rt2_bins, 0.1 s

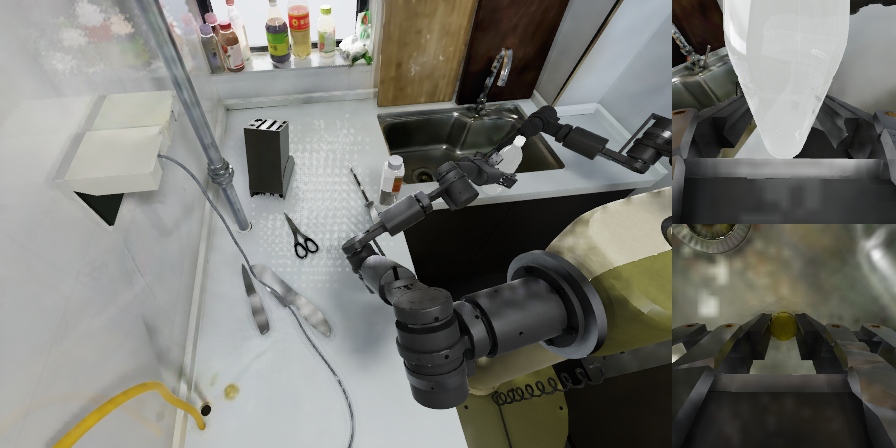R 638 -235 41, 32 9 -94, 54 -83 11, 26. L 442 -134 294, 24 -85 -46, -96 -28 1, 62. Camera -79 558 1008, 54 -16 -82, -28 -96 0

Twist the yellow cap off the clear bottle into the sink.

0 127 128 126 128 128 128 255 128 128 128 128 128 128 184
